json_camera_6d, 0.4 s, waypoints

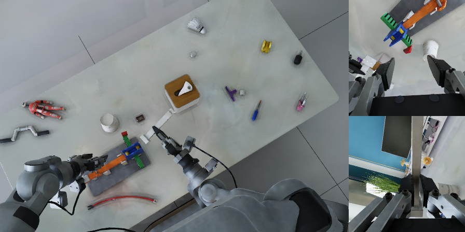R -68 45 1164, -68 -70 21, 24 5 97, 12. L -253 134 1104, 30 -15 94, -95 -4 30, 52. Camera 1365, 0 -24 -97
{"right": {"position": [-0.068, 0.045, 1.164], "rotation": [0.688, -0.713, -0.133, 0.243, 0.054, 0.969], "gripper": 0.012}, "left": {"position": [-0.253, 0.134, 1.104], "rotation": [0.009, 0.987, 0.159, -0.954, -0.039, 0.297], "gripper": 0.052}}

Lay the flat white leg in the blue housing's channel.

{"right": {"position": [-0.069, 0.045, 1.163], "rotation": [0.687, -0.715, -0.132, 0.241, 0.053, 0.969], "gripper": 0.000}, "left": {"position": [-0.215, 0.120, 1.100], "rotation": [-0.200, 0.951, 0.237, -0.918, -0.266, 0.293], "gripper": 0.052}}
